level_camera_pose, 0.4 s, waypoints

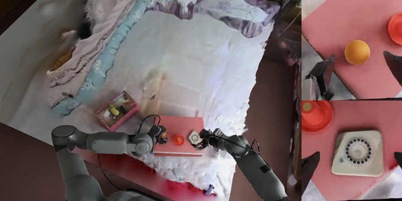R 276 1110 293, -37 87 33, 67 0 74, 100. L 67 1100 314, 34 86 37, 74 0 -67, 69. Camera 1289, 0 90 44, 100 0 0
R569778323463587533567500574100 L517775328534586537574500433069

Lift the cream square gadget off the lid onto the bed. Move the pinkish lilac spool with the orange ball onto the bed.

R568781324463587533567500574100 L517780330534586537574500433068
